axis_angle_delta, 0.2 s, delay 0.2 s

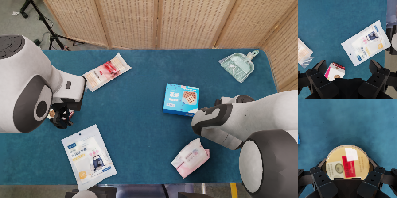R 376 -302 15, 0 0 -100, -15 -99 0, 74. L 329 259 307, -2 0 -100, -100 0 2, 85. Camera 140 -8 904, 38 3 -92, 7 -100 0

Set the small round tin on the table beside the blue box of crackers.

right position: 5.9 1.0 4.3; rotation: 0.00 0.00 -1.00 36.5; gripper: 3.4
